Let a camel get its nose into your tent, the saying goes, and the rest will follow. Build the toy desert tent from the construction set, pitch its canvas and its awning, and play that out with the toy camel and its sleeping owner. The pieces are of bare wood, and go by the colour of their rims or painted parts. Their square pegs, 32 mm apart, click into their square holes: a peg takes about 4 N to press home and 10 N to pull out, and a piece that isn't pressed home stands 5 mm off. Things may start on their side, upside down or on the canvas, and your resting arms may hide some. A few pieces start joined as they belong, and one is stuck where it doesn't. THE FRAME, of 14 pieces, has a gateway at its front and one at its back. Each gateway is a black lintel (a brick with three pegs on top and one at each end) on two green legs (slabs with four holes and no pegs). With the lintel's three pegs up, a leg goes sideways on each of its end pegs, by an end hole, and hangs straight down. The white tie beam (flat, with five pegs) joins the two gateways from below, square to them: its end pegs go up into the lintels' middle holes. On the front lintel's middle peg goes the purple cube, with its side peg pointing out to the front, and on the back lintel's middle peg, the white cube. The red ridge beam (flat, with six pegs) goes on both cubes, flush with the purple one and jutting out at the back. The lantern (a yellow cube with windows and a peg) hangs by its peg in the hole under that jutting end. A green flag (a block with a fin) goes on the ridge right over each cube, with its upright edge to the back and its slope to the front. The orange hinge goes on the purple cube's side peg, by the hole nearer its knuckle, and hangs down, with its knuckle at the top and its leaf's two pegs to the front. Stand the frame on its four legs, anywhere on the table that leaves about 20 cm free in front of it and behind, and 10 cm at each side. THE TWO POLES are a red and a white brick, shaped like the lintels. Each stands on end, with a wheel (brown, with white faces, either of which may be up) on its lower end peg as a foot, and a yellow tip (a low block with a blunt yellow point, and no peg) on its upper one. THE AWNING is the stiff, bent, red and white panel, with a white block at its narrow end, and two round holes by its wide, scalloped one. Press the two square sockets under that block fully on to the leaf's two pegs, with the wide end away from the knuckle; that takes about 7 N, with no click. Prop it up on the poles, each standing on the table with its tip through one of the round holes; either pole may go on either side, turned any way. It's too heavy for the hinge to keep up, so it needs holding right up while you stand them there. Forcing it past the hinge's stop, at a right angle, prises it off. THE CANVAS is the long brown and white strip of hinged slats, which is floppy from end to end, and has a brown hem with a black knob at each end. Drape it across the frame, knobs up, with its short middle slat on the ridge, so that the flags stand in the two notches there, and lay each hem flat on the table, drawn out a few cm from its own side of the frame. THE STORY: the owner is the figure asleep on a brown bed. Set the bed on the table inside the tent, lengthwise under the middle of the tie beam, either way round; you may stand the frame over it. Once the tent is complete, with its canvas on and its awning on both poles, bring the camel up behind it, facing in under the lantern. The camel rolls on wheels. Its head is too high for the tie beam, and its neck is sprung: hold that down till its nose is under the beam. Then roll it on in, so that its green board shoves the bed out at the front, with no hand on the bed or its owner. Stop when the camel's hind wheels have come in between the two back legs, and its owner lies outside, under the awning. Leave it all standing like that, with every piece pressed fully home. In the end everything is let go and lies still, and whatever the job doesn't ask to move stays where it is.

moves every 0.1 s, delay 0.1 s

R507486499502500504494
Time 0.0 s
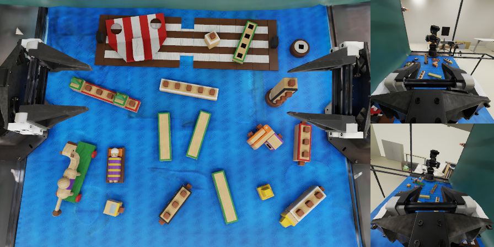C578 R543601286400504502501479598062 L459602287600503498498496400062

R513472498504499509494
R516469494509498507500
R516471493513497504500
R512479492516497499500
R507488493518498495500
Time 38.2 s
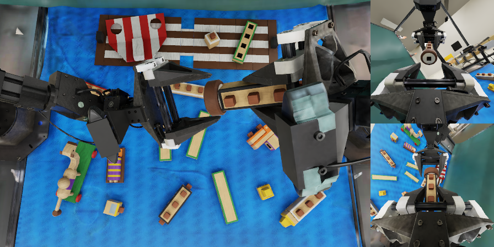C578 R521587281445576534472445579031 L510598281591459496522556420062

L503477499499500495500
L503477499499500496500
L502481499499500497500
L502482498499501496500
L500482498500501496500
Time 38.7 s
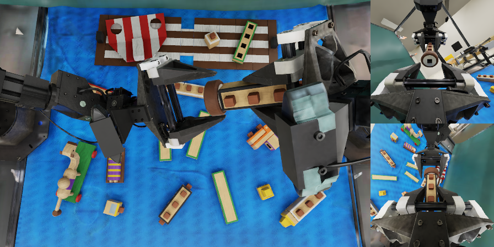C578 R521587281445576534472445579031 L512596281591459497522556420062

L499484498499501496500
L498484499499500496500
L498484499499500496500
L497484499499500496500
L497484499499501496500
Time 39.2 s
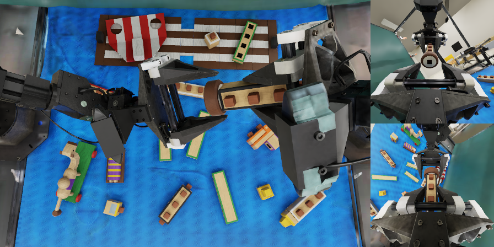C578 R521587281445576534472445579031 L513595281591458497522556420062

L497483499499501496500
L497485498499501497500
L498484499499500496500
L497484499499500496500
L497484499499500496500
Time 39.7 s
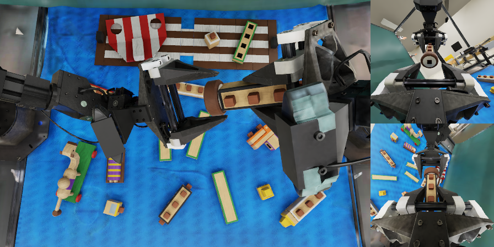C578 R521587281445576534472445579031 L513595281591459496522556420062

L497484499500500496500
L497484499500501496500
L497484499499501496500
L497483499499500496500
L497484499499500496500
L497484499499500496500
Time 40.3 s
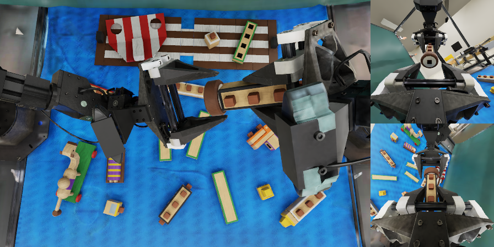C578 R521587281445576534472445579031 L513595281591459496522556420062

L497484499500500496500
L497484499500500496500
L492488499499501497500
L488492498499501497500
L486493499
L488490498499501497500
L489487498499501496500
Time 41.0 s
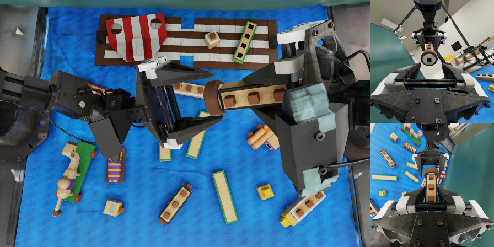C578 R521587281445576534472445579031 L511598281591459496522556420062

L491486499499500496500
L492485499499500496500
L496480498499501496500
L501476498500501495500
L502475498500501495500
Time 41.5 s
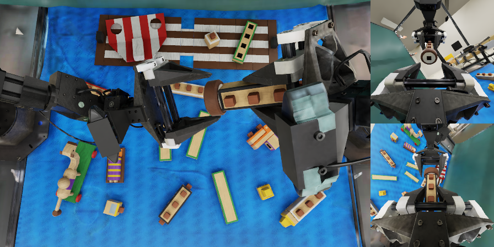C578 R521587281445576534472445579031 L511598281591459497522556420062

L503475498499501495500
L502478499499500495500
L501480499499500496500
L499483499499500496500
L498484499499500496500
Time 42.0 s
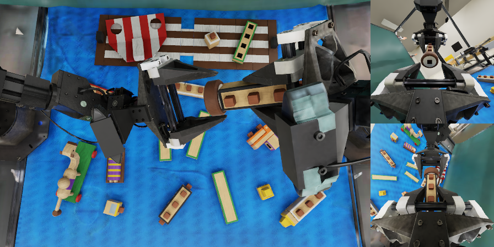C578 R521587281445576534472445579031 L512595281591458496522556420062

L498484498499501496500
L498483498499501496500
L498483499500500496500
L497484498499501496500
L498484498499501496500
L497484500499500496500
L497484499499500496500
L498484499499500496500
L498485498499501496500
L498484499500501496500
L497485498500501496500
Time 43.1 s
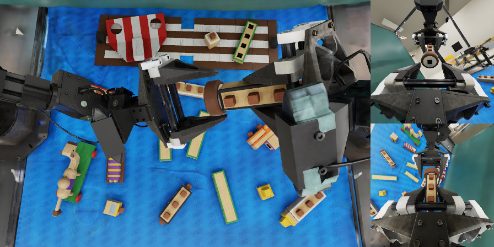C578 R521587281445576534472445579031 L513595281591458496522556420062

L497484499499500496500
L497483500499500496500
L498484499499500497500
L497485499499500497500
L497484499499500496500
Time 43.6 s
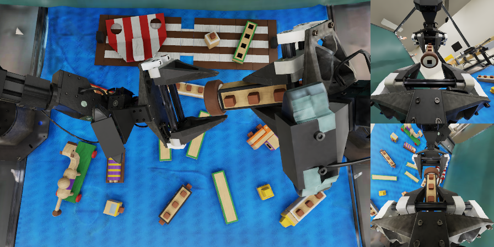C578 R521587281445576534472445579031 L513596281591459497522556420062

L497483498499501496500
L497483499500501496500
L497483498500501496500
L497483499499500496500
L497483500499500496500
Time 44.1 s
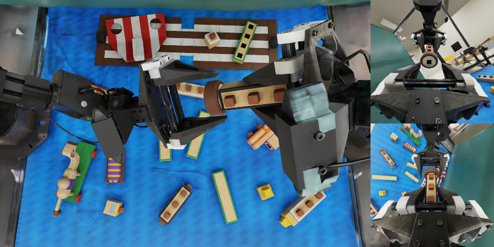C578 R521587281445576534472445579031 L513596281591459496522556420062

L497483499499500496460
L497483499499500496460
L497483498499501496460
L497483497500501496460
L497483497500501496460
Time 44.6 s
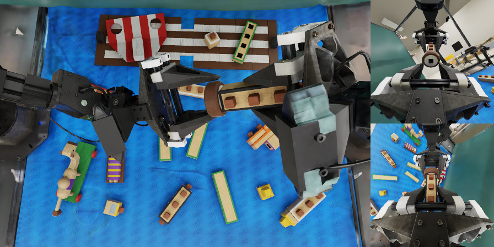C578 R521587281445576533472445579031 L513595282591459497523556420043

L497484497500501496460
L497484497500501496490
L497484497499501496490
L497484497499501496490
L497484497500501496490
L497484497500501496490
L497484497499501496490
L497484497499501496490
L497484497499501496490
L497484497499501496490
L497484496499501496490
L497484497500501496490
L497484497499501496490
L497483496499501496490
L497484497499501496490
L497484497499501496521
L497484497500501496521
L497484497500501496518
L497483497499501496500
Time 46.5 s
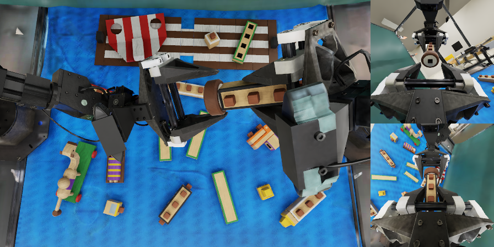C578 R521587282445576534473445579031 L513595282591459497523556420062

R500502499 L497484498499501496500
L497484498499501496500
L497484498499501496500
L497484497499501496500
L497484498499500496500
L497484498499500496500
L497484498499501496500
L497485497500501496500
L497485498500501496500
